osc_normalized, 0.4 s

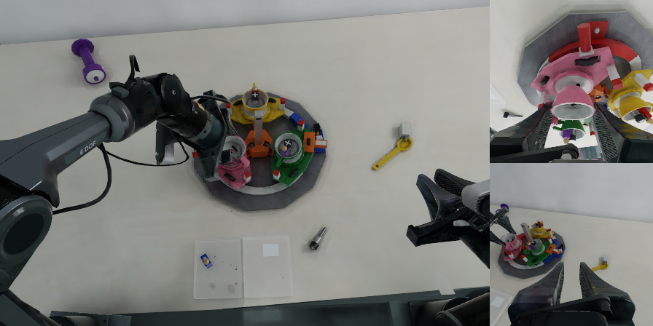R 183 -256 225, 87 24 -42, 26 -97 -1, 22. L 325 39 97, 10 -41 -91, 99 0 11, 55. Camera 2 0 695, 43 2 -90, -4 -100 -4

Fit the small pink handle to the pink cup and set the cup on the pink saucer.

[0.000, 0.000, 0.000, 0.000, 0.000, 0.000, 0.58, 0.010, -0.004, -0.019, 0.000, 0.000, 0.000, 0.71]
